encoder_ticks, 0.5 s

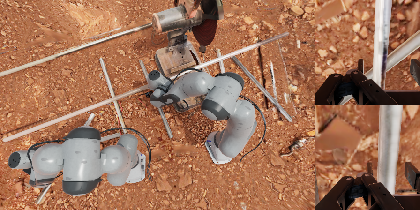R joints 39 24 3 -126 -2 150 35, 413 64 32, 0 0 -100, -17 99 0, 50. L joints 63 -2 15 -146 -4 142 122, 97 736 121, 4 -5 -100, 63 77 -1, 68. Camera -36 133 1264, 29 -6 -96, -19 -98 0
2489,2320,2081,609,2023,3753,2445,50,2767,2029,2221,388,2005,3663,3434,68

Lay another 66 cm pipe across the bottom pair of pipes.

2513,2199,2092,553,2020,3681,2480,50,2758,2144,2209,373,1922,3788,3491,68
